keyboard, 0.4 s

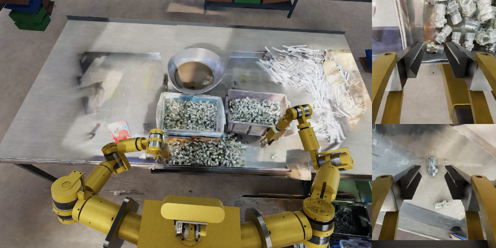R 520 1277 569, -1 100 1, 93 0 36, 39. L -125 1275 457, 1 100 0, 100 -1 -8, 35. Camera 1313, 1 87 49, 100 -1 0

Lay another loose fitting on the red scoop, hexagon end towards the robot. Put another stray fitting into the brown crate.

R> f10 L> f6
